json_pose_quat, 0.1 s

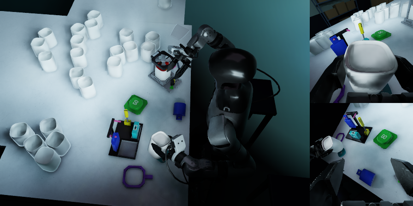R 253 -134 206, 39 71 -58, 60 -68 -43, 80. L 200 156 120, 88 -43 -18, -47 -84 -28, 72. Camera 58 608 1090, 20 -53 -83, -94 -35 0
{"right": {"position": [0.253, -0.134, 0.206], "rotation": [0.333, -0.860, -0.227, -0.312], "gripper": 0.080}, "left": {"position": [0.200, 0.156, 0.120], "rotation": [0.054, 0.716, -0.278, 0.638], "gripper": 0.072}}

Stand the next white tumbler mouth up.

{"right": {"position": [0.284, -0.070, 0.200], "rotation": [0.440, -0.838, -0.230, -0.227]}, "left": {"position": [0.214, 0.146, 0.133], "rotation": [-0.035, 0.643, -0.438, 0.628], "gripper": 0.061}}
